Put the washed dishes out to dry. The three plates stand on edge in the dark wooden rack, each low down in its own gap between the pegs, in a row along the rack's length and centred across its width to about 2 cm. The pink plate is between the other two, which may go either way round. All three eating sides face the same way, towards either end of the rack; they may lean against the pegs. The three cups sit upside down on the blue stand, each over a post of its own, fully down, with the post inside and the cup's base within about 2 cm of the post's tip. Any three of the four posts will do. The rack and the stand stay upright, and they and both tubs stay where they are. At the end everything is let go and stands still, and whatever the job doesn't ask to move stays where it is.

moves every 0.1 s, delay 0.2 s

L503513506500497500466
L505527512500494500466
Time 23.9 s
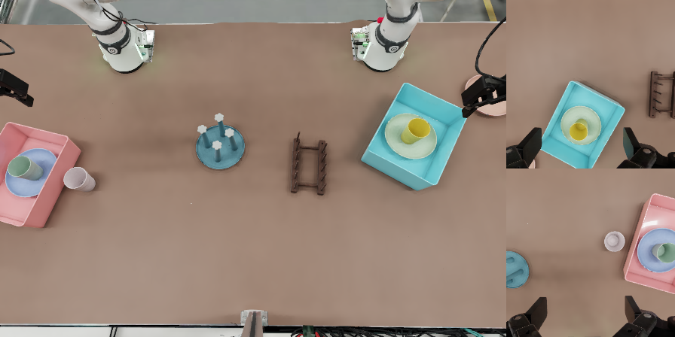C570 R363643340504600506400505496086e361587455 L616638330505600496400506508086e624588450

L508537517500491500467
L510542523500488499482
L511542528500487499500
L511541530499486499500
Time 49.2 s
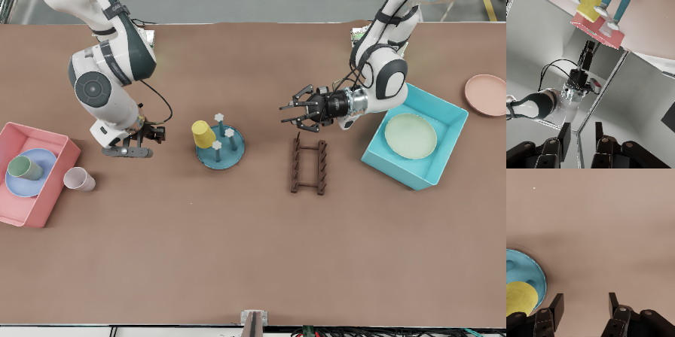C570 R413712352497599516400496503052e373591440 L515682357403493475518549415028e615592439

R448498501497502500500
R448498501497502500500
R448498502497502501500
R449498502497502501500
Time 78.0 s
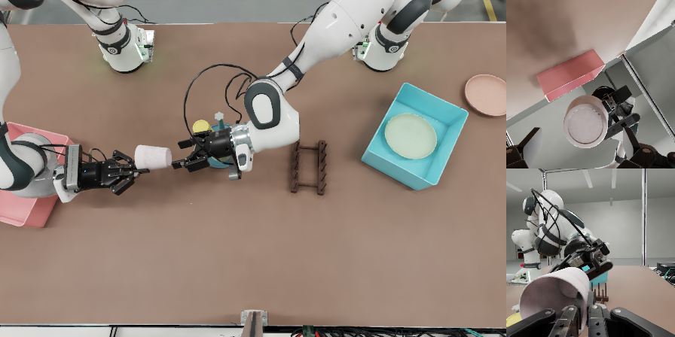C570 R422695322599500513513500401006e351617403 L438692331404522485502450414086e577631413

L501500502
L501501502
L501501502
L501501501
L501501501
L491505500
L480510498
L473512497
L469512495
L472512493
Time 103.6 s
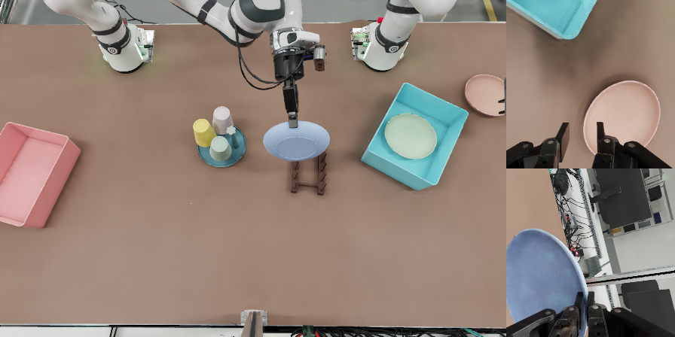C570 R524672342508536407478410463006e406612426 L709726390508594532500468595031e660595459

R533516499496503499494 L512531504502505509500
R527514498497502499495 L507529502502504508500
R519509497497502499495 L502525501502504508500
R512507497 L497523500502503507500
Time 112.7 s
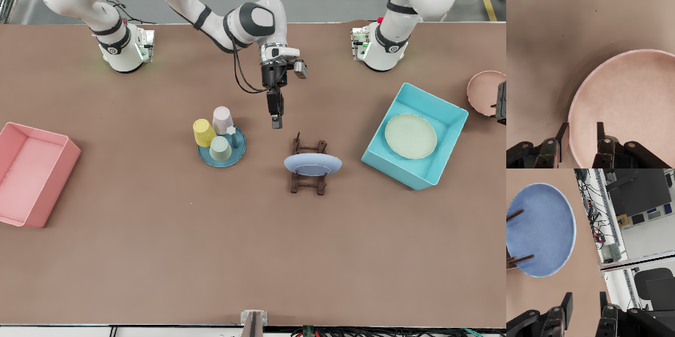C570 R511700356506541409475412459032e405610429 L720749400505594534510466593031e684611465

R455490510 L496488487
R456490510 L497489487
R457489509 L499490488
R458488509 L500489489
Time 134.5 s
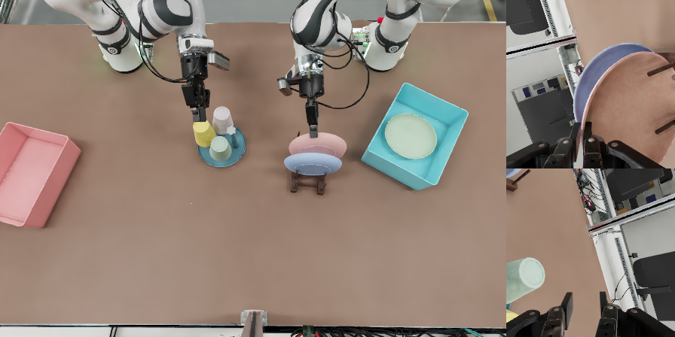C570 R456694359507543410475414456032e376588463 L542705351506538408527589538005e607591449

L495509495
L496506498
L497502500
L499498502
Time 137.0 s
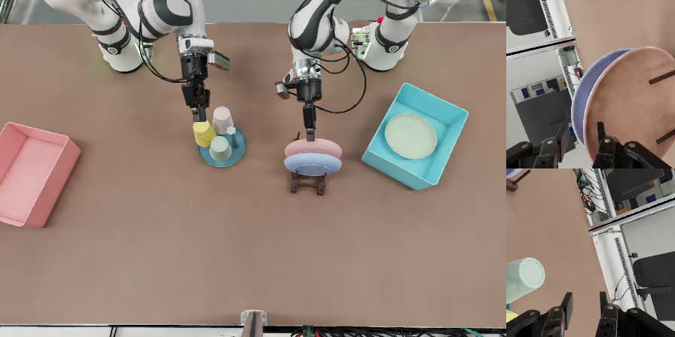C570 R456694359507543410475414456032e376588463 L540707349506538408526589538032e606592445

L498490528502500500500
L499485539
L516482535506498500500
L532482526510498500500
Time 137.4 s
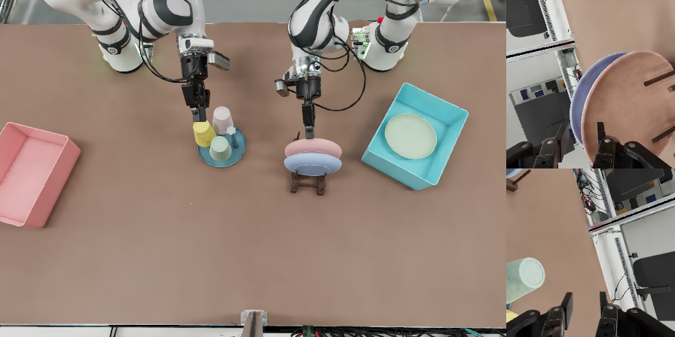C570 R456694359507543410475414456032e376588463 L539707353505540408525588539032e607591448

L539484515511498499500
L546487500513498499500
L548493491514497500500
L549498485516497500500
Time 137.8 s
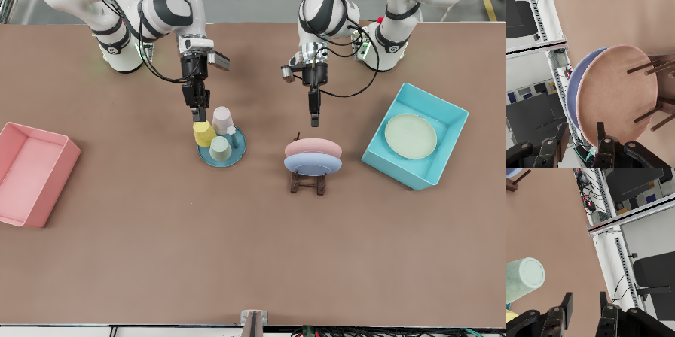C570 R456694359507543410475414456032e376588463 L545704360504547412524585547032e612588461

L548503482517497500500
L546505480518497500500
L544506480518498500500
L543507481519498501500
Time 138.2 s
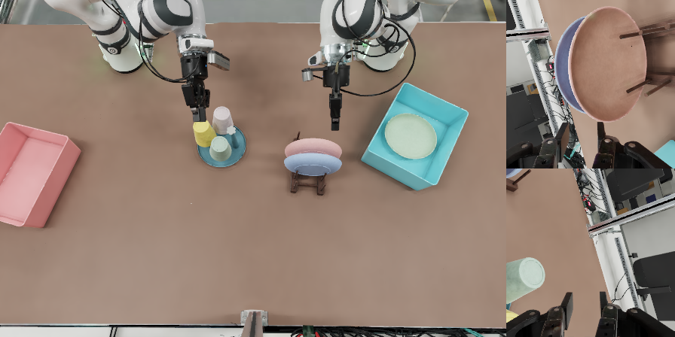C570 R456694359507543410475414456032e376588463 L560703357506560420523577560032e617587468

L543507482519498501500
L543508484519498501500
L543510486519499501500
L543513489519499501500
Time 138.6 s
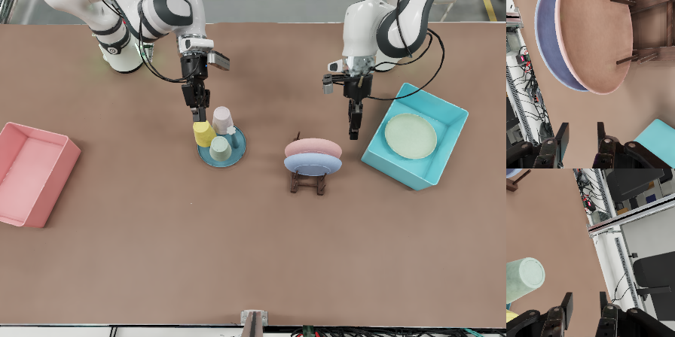C570 R456694359507543410475414456032e376588463 L573705351507575434520564574032e621587467

L542516491520499501500
L541519494520500501500
L539522495521500502500
L540525497522500501500
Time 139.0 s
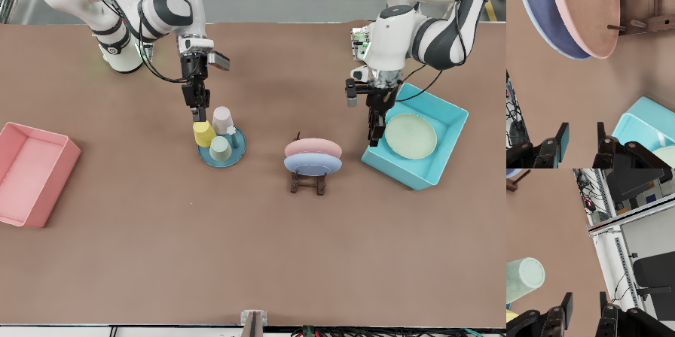C570 R456694359507543410475414456032e376588463 L588707348507586449517550585032e624586466

L540528498522500500500
L540528498522500500500
L539528496522500500500
L539528495522500500500
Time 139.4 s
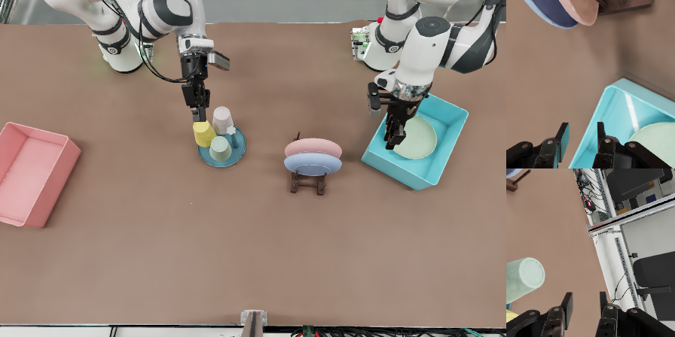C570 R456694359507543410475414456032e376588463 L601712349505594466515533593032e628587463

L539529494522500500500
L538529494521500500500
L538530494521500500500
L539531494520500500500
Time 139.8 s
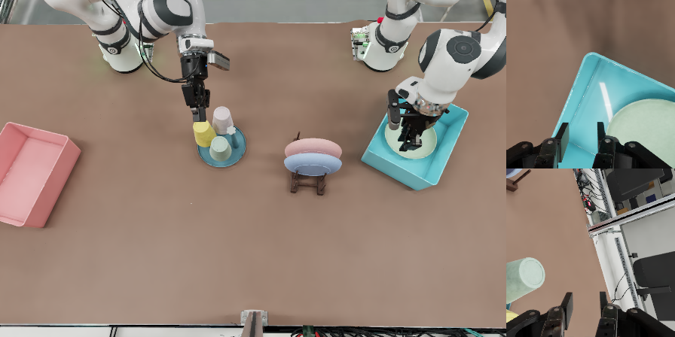C570 R456694359507543410475414456032e376588463 L615718351504599485513515598032e628587457

L540532495519500500500
L538531494517500501500
L529526494513501501500
L520526494511501501500
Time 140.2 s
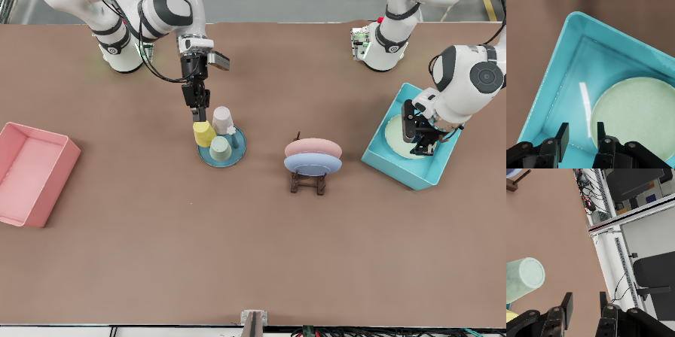C570 R456694359507543410475414456032e376588463 L626725352504600501511498599032e626589448

L513525495509501501500
L509525496508501501500
L508524496508501502500
L508521496507501502500
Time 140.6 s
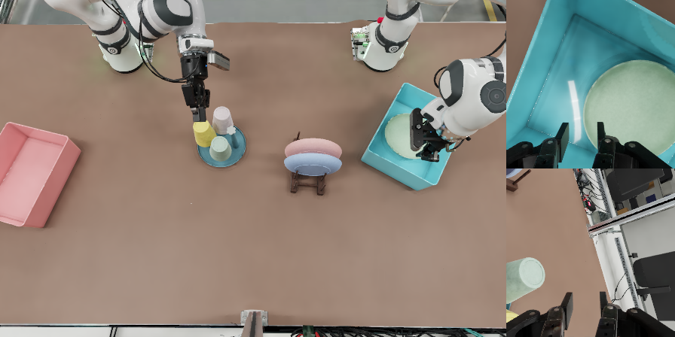C570 R456694359507543410475414456032e376588463 L633731352504600509511491599032e625591440

L507519495506501502500
L506517496506501501500
L505516496506501501500
L504514496505501502500
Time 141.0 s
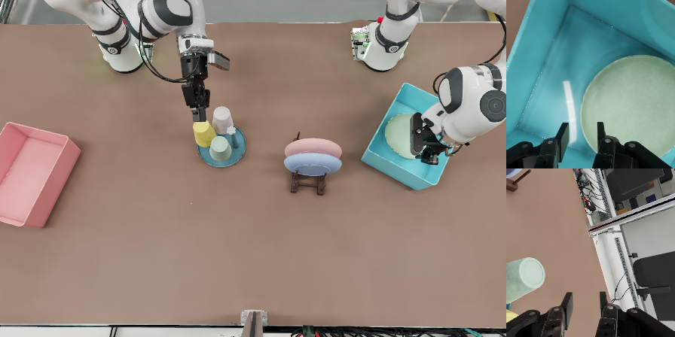C570 R456694359507543410475414456032e376588463 L635735352504599512511488599032e624593436

L503514495505501502500
L502514496504501502500
L501512495504501502500
L500510495504502502500
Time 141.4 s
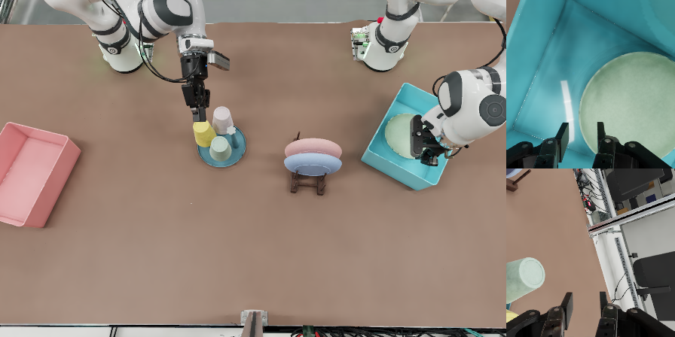C570 R456694359507543410475414456032e376588463 L636737353504599514510486598032e624593434

L500509494503502502500
L500508495503501502500
L500509495503501502500
L501508496503501501500
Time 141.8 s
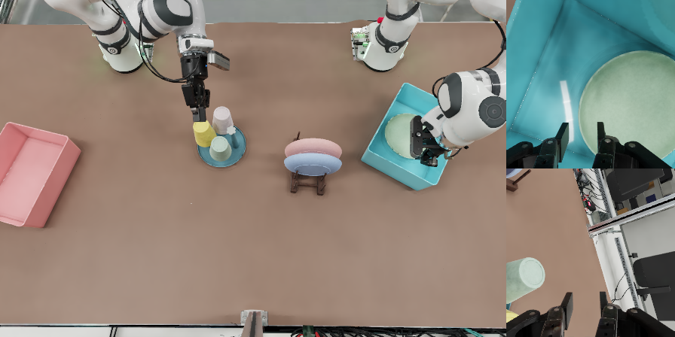C570 R456694359507543410475414456032e376588463 L636738353503599514511486598032e623594433

L501506497
L500503498
hold
L499498501
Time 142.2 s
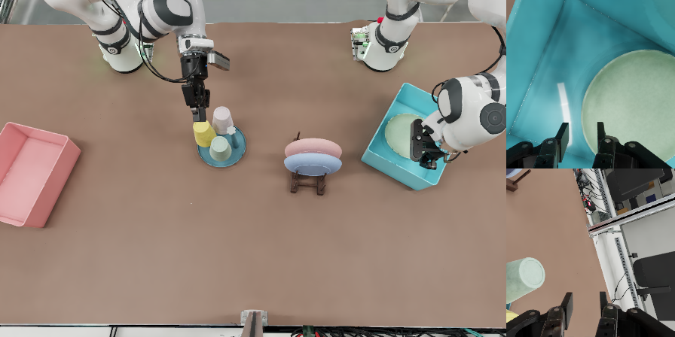C570 R456694359507543410475414456032e376588463 L636740351503599516512483598032e623595430

L499497502
L499497502
L499498502
L499498502
L499498502
L499498502
L499498502
L497501503
L495504504
L495512506
L497517506
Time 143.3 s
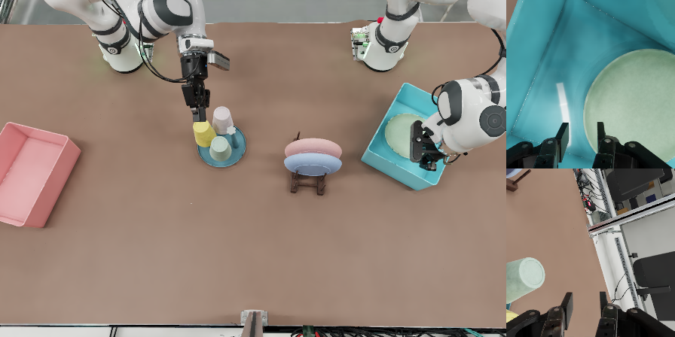C570 R456694359507543410475414456032e376588463 L636740351503599517512483598032e622596429

L499521505
L501520502
L503521500
L504520499
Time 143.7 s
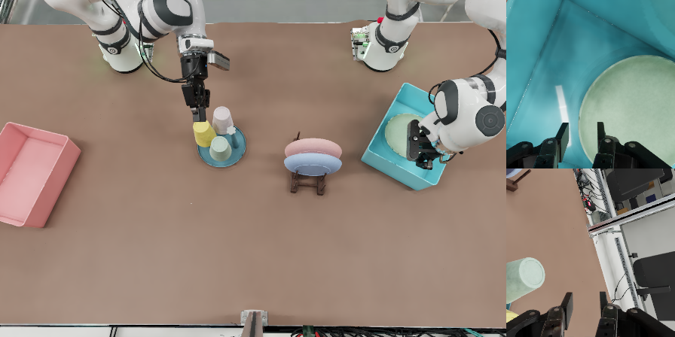C570 R456694359507543410475414456032e376588463 L634742353502598518512482598032e622596429

L504520498
L504520499
L503520499
L503520499
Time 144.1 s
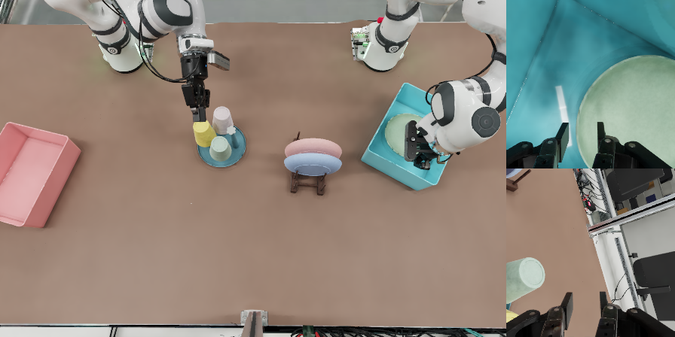C570 R456694359507543410475414456032e376588463 L635746354502598518512482598032e622597427

L503516498
L504513498
L504511497
L503510497
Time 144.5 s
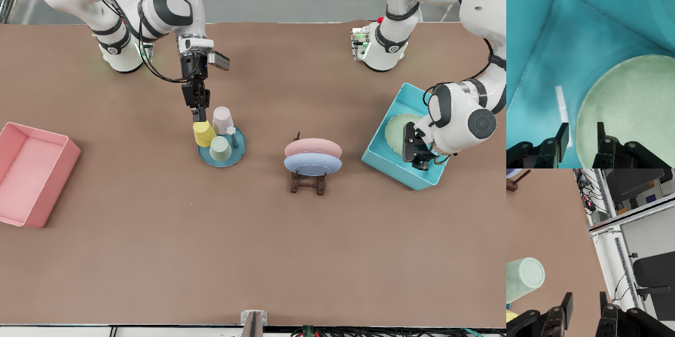C570 R456694359507543410475414456032e376588463 L634748354502598518512482598032e621598425

L503510497
L503510497
L503509498
L502507499
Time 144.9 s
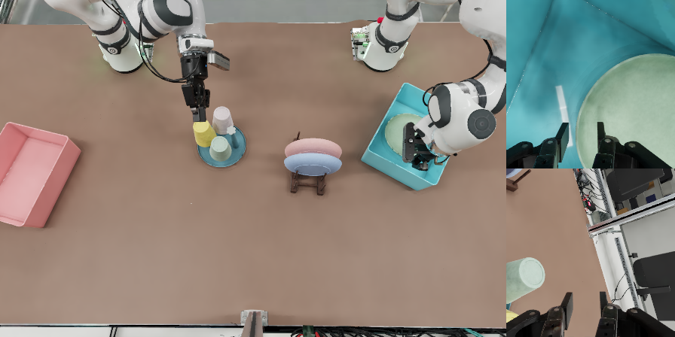C570 R456694359507543410475414456032e376588463 L635749354502598517512483598032e621598425

L501503499
hold
L500498499
L500497499
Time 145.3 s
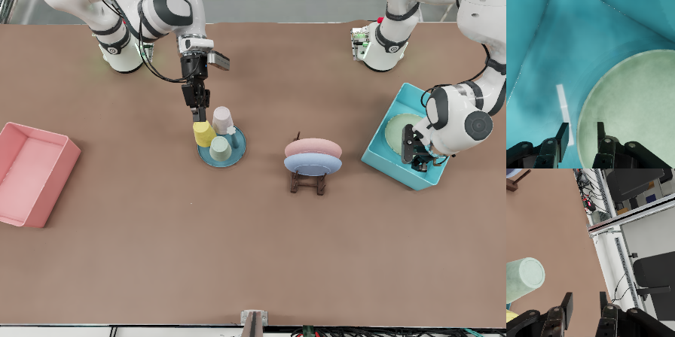C570 R456694359507543410475414456032e376588463 L635751354503599517512483598032e621599423

L500497499
L500497499
L500497499
L500497499
L499498499
L499498500
L499498500
L499498501
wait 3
L500500502
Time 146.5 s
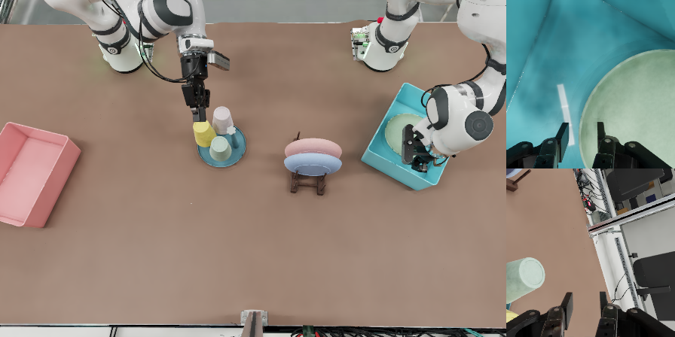C570 R456694359507543410475414456032e376588463 L635751353503599516512484598032e621599423

L500500502
L500500502
L500500502501500501468
L500500502501500501468
L500500502501500501470
L500500501501500500484
